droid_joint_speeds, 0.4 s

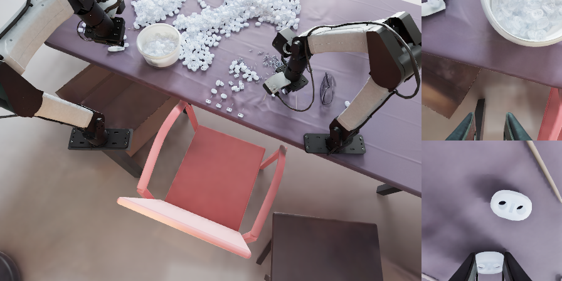R joints 35 95 51 -47 0 -87, 210 -253 13, -1 -2 -100, 85 53 -2, 20. L joints -23 73 74 -74 -4 -14, 241 312 205, 29 -5 -96, -14 -99 1, 22. Camera -316 11 812, 37 1 -93, 3 -100 0

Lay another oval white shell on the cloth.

[0.01, -0.29, -0.02, 0.02, 0.00, 0.03, 0.86, 0.00, 0.00, 0.00, 0.00, 0.00, 0.00, 0.77]
